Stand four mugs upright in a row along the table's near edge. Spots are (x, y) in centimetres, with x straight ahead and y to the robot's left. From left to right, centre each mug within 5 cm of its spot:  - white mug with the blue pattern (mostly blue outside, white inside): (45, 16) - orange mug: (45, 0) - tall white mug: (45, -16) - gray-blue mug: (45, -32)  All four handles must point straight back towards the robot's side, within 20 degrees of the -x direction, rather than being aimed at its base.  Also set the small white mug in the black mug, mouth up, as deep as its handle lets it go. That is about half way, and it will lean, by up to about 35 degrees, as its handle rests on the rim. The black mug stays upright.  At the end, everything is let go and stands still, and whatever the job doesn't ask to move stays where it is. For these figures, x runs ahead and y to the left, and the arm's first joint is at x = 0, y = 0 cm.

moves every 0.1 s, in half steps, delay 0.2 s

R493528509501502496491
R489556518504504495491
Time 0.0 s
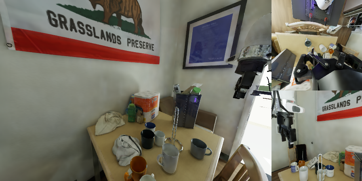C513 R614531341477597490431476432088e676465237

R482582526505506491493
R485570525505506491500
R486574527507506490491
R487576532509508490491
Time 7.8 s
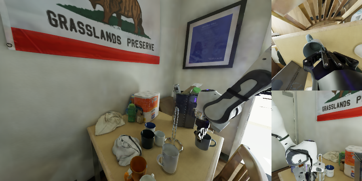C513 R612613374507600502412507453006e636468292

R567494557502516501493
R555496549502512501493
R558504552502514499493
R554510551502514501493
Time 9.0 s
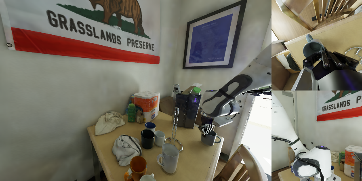C513 R633617389507600501405507469006e637473302

R524496524
R523496523
R523496521502504501493
R516494517
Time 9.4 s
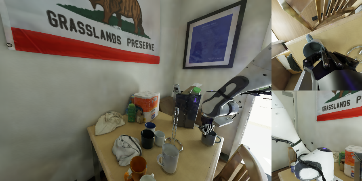C513 R635619391506600501405506471006e637475304

R513490514
R507488510
R505486510
R505486510
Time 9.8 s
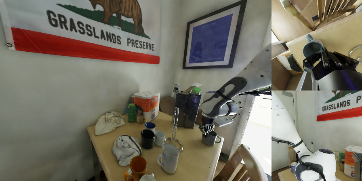C513 R637620392506600500404506472006e637476305

R506486508
R507488506
R505490504
R504492499
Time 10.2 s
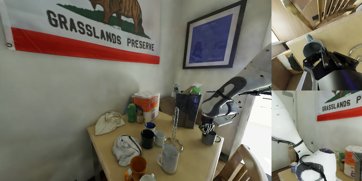C513 R637619393506600501404506472006e637476305

R501494498
R501494496
R499494496
R499496496
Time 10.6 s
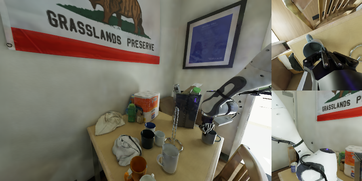C513 R638619394506600501404506472006e638475305

R499498496
R501500496
R501500496
R501500496
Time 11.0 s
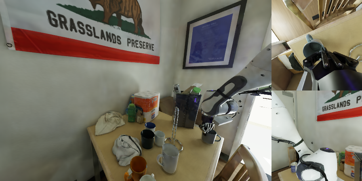C513 R638618394506600501404506472006e638475305

R501500496
R501500496
R501500496
hold
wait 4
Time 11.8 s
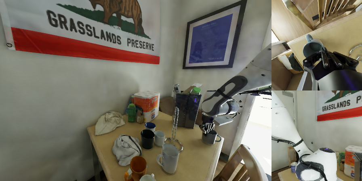C513 R638618393506600501404506472006e638475305

R500514500
R500526500
R499528502
R498530506
R497526512504500499525
R496522513504500499525
R496520513504500499524
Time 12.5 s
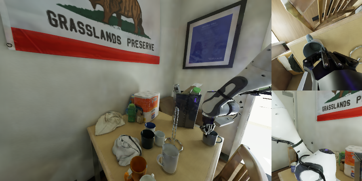C513 R638620392506600500404506472007e638475305

R497520512502500499514
R497520510
R497520510
R497520510
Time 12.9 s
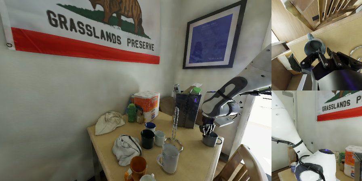C513 R638620392506600501404506472032e638475305

R498518508
R498512506
R498504508
R496498507
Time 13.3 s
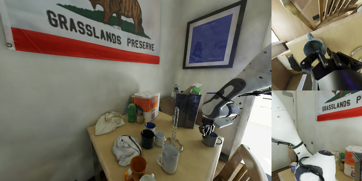C513 R638622392507600501404507471032e637476306

R496496505
R498478501
R499462498
R498442493
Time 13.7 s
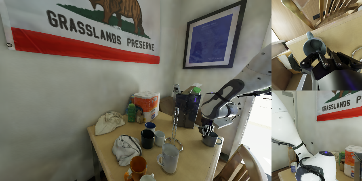C513 R638622394507600502405508471032e637477307

R496424486
R473406457498516501500
R451396430499532502500
R441414415499540502500
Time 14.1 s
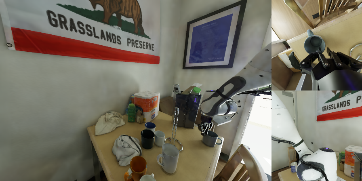C513 R636617396507600503404507473032e637475304

R440436404499540502500
R448458404499540502500
R457472409498540501500
R460478414498540501500
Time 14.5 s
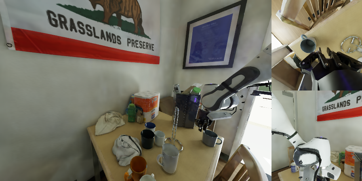C513 R626606389506600504401506491032e638469295

R460480420500540500500
R460480422500540500500
R457480423500540500500
R455482425500540500500
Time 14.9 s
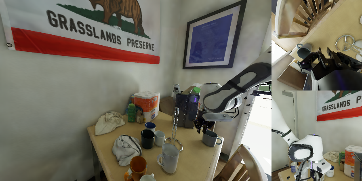C513 R617604381506600504401505511032e638466289

R454482427502540501500
R454484429502540501500
R451484430500538500500
R450482434501538498500
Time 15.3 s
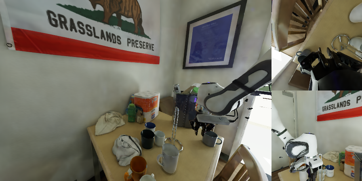C513 R608602374506600505405504531032e638464285

R450482436501538498500
R451482438501540498500
R452480443501540498500
R451480446501540496500
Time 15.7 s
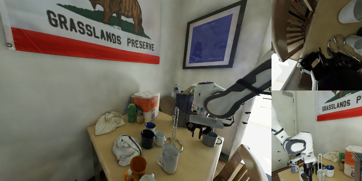C513 R598601367506600506413503550032e637464282

R451478453499540496500
R446478462499540496500
R444476471500540494500
R442478484500540494500
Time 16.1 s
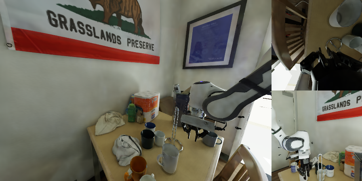C513 R587600361507600506425501566032e636463280

R440484491500540494500
R439492501500540492500
R440498508500540492500
R439504518498540491500
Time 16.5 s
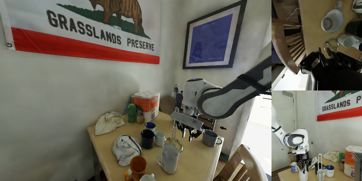C513 R575596359508600506442500581032e632464280

R439508524498540491500
R441514533498542493500
R441518539498542493500
R446522543496542493500
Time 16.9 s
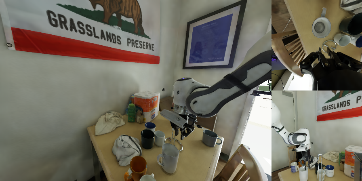C513 R565596362511599506459499591032e625468283

R449526548496542493500
R452528551496542493500
R455530554496542493500
R461532555496540493500
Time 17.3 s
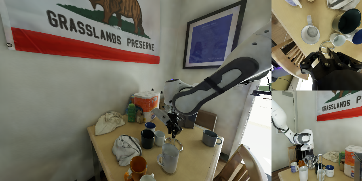C513 R558599368512599505475499597032e617473288

R466530555496538493500
R475524545496530493500
R481520538498522493500
R485516529497518495500
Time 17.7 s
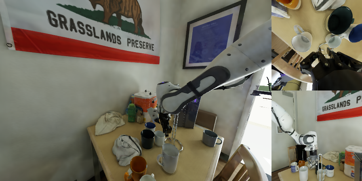C513 R552603376515599502494499600032e610480294

R489512524495514496500
R493508519495512496500
R495506517495510496500
R496506515495510496500
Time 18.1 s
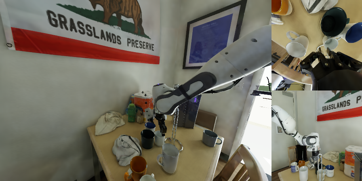C513 R549606380516599502502498600032e605486297

R498506514495508496500
R498506514495508496500
R500504508494508498500
R503500503494506498500
